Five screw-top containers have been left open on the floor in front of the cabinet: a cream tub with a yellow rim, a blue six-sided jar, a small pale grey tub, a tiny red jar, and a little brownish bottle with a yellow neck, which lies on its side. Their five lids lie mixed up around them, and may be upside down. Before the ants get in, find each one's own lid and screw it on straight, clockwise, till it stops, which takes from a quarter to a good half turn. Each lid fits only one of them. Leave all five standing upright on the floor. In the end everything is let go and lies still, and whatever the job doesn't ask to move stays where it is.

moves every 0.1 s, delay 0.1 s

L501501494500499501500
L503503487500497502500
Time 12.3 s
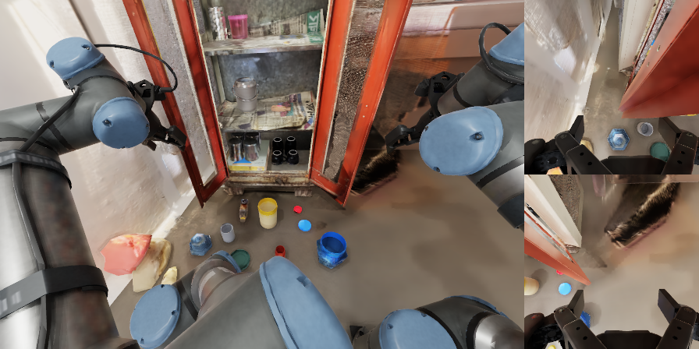C540 R591581367504587549600500491087 L423579380502588548600503491087

L507506471500494504500
L510508459499491506500
L515515455499492507500
L518522458498494507500
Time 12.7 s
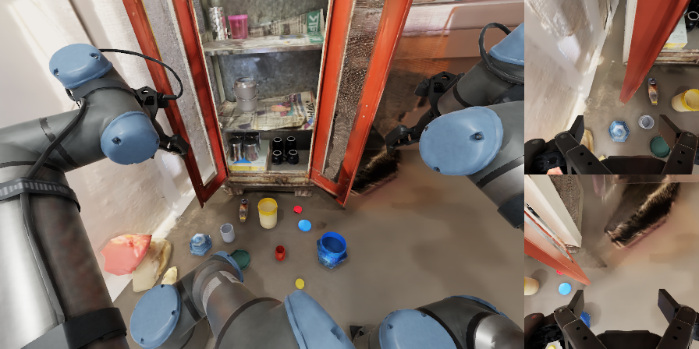C540 R591581367504587549600500491087 L426582368492588547600509500087

L528541475496504506500
L535555489493511505500
L535568498489517506500
L529570496488517507500
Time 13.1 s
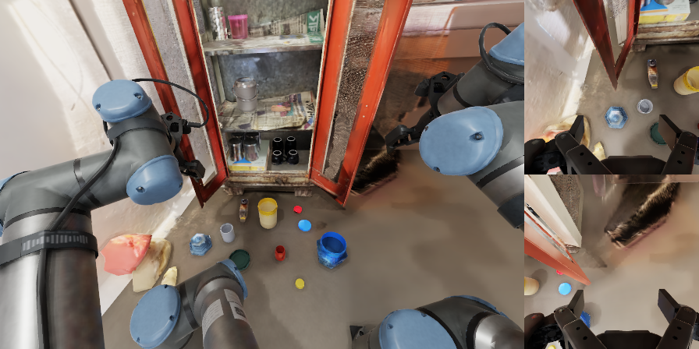C540 R591581367504587549600500491087 L437600362490591541598516489087

L516572492485520509500
L508574489483521509500
L501575487480522509500
L501575485480521508500
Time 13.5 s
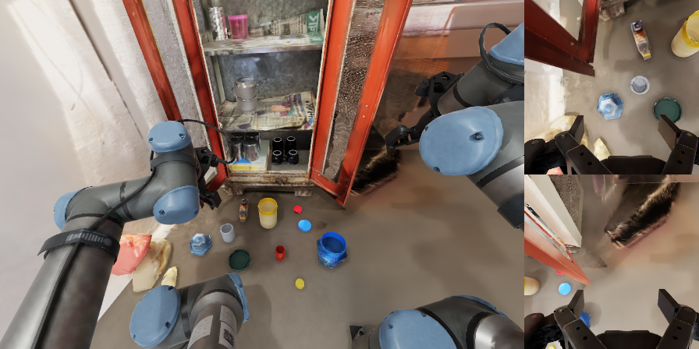C540 R591581367504587549600500491087 L441626358488596525590521461087

L508572483482516504500
L515569481485511500500
L529563479490502496500
L537560477492497494500
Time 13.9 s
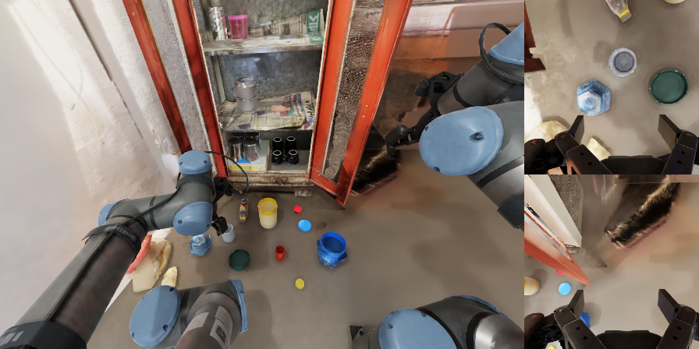C540 R591581367504587549600500491087 L446651352489599507582513444087

L545555475495491492500
L546552476495489491500
L536538482497490493500
L526526487498493495500
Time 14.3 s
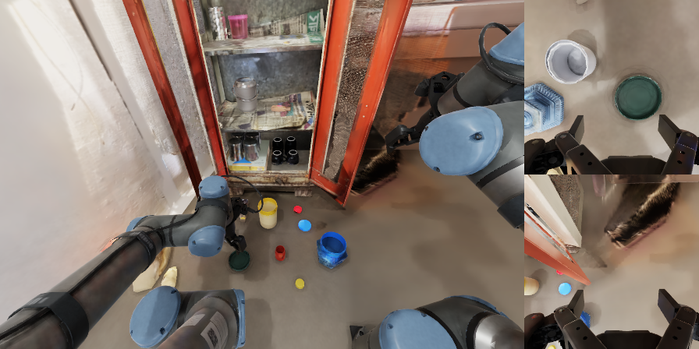C540 R591581367504587549600500491087 L462669344498600500589502454087

L511511494499497498500
L505505497
hold
hold
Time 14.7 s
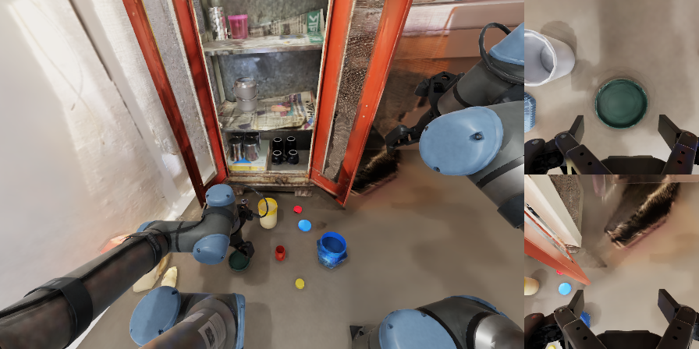C540 R591581367504587549600500491087 L465672342500600500590500457087

hold
R493503494499499504500 L501505500500499500500
R485505489498497509500 L501510500
R467512474496495520500 L503520499500497500500
R454516465495493528500 L503525498500497500500
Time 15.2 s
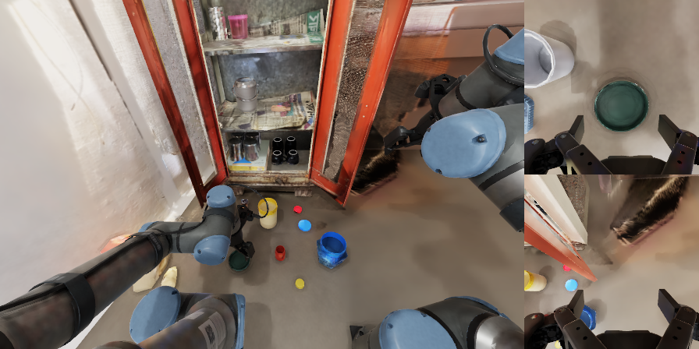C540 R586582364494588547599510494087 L465675343500600500591500458087

R440519459493493535500 L503526498
R435518462492494537500 L501521498
R431518465489496537500 L501515499
R431517467488497537500 L500512499
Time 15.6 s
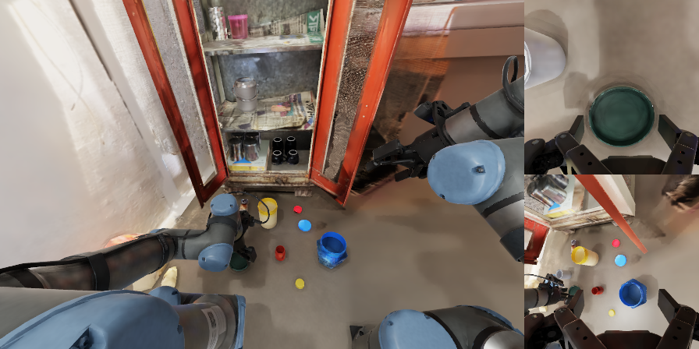C540 R563590350452580536585552497087 L466683342500600500592500460087

R431517466488495534500 L500508499
R432517464490493532500 L500506499
R435517462493491529500 L500503499500500500460
R439516463494490527500 L500502499500501500460
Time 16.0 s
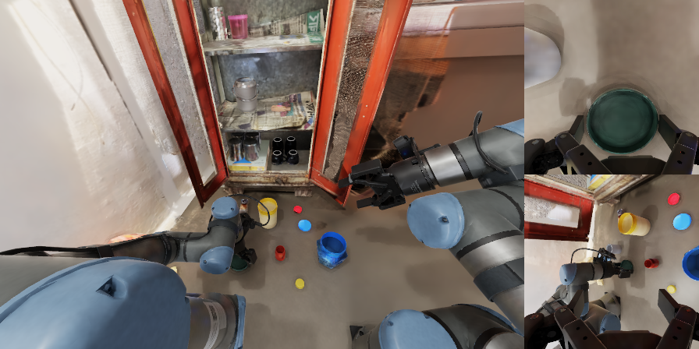C540 R539596337421558521558581493087 L466685342500600500592500460087

R454511471497492520500 L500501499500502500460
R468508480497494513500 L500500499500502500460
R486503491499497506500 L500500499500502500460
R494502496 L501500499500502500460
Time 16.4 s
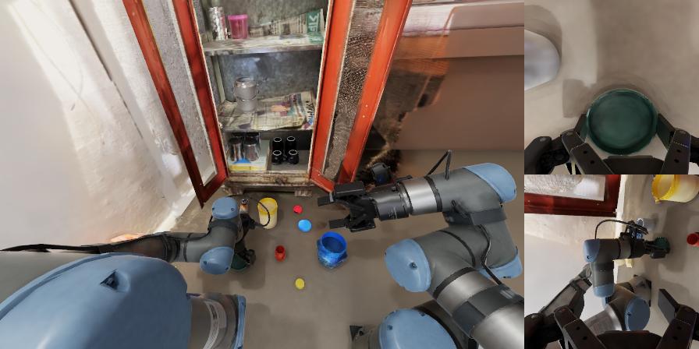C540 R526599328410541512541591494087 L466685342500600500591500458080

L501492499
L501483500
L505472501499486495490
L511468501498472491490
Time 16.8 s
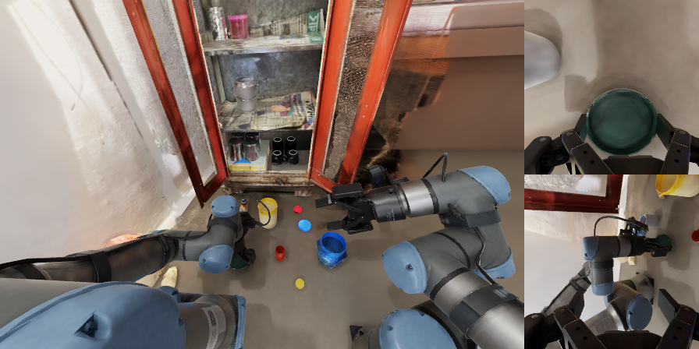C540 R526599328410541512541591495087 L466681342501600499591499459080

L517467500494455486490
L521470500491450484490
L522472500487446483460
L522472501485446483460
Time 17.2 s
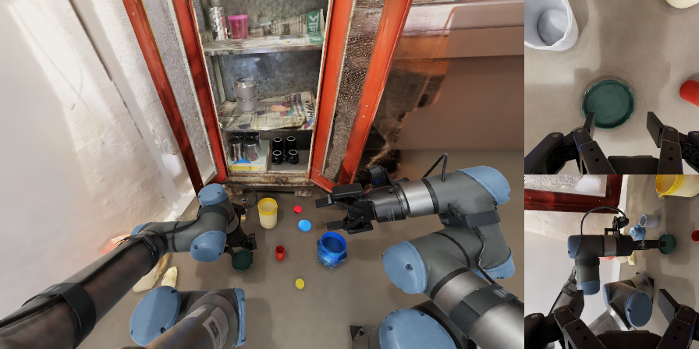C540 R526599328410541512541591495087 L473670342522598496596480519057

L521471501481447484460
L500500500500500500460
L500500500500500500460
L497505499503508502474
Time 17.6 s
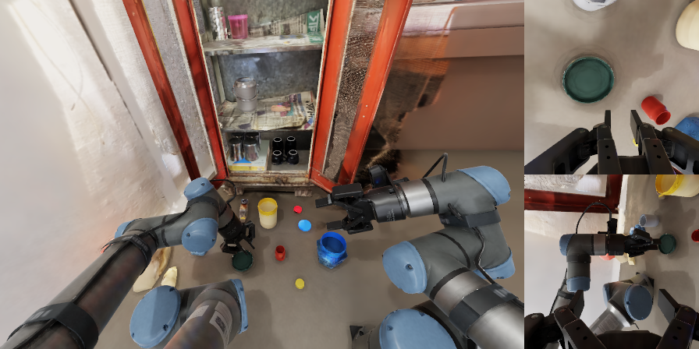C540 R526599328410541512541591495087 L476667341529596495589475539010

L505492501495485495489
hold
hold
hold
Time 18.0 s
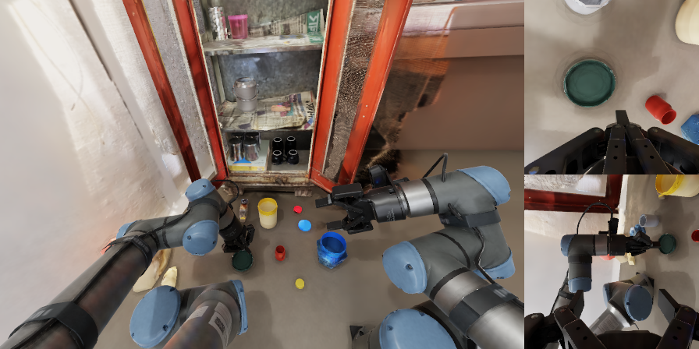C540 R526599328410541512541591495087 L477665342534594495582474551000

hold
L499501500501501502540
L498502500501502503540
L495505499502505506540
L492508500503507508540
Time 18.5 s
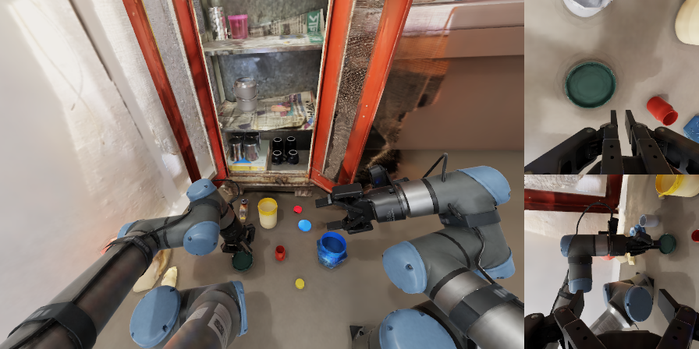C540 R526599328410541512541591495087 L476665342530595495584476549025

L490510500504509511540
L490511500504510512540
L490511499504510512538
L490511500504510512526
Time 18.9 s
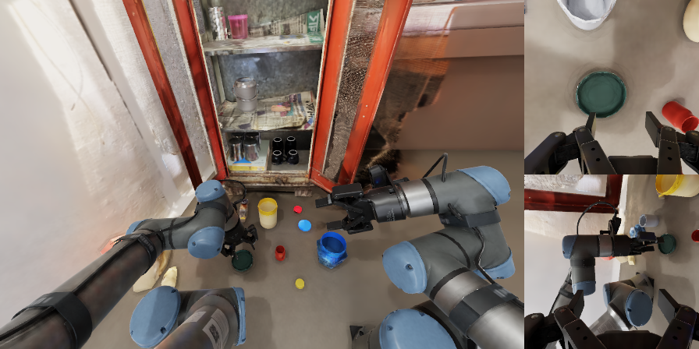C540 R526599328410541512541591495087 L473669342516599497592486538073

L490510500503510512514
L491510500502510511500
L493507500501507508500
L495505500501504505500
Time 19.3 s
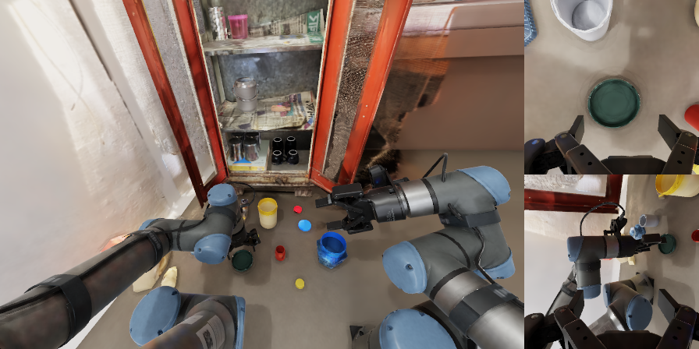C540 R526599328410541512541591495087 L469672342503600500596498526087

L498502500501502503500
hold
hold
hold
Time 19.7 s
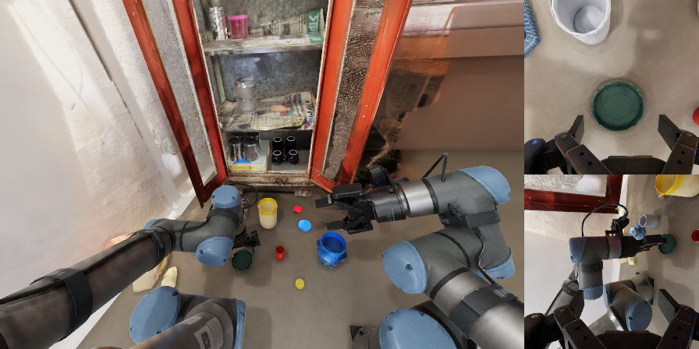C540 R526599328410541512541591495087 L469673342500600501597500525087

hold
L500507499499499500500
L500514499
L500524499499497500500
L500529500500497500500
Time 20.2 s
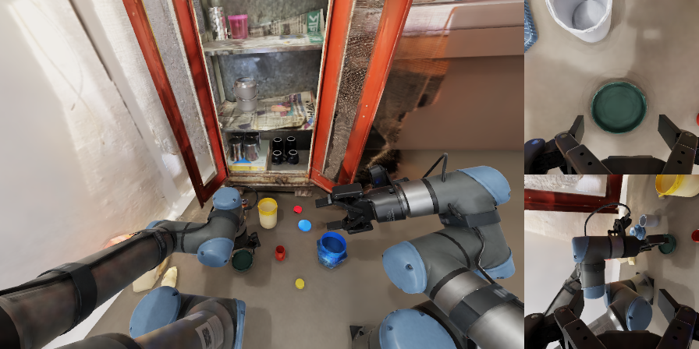C540 R526599328410541512541591495087 L469677342500600500597500526087

L500526499
L500520499
L500511500
L500508500
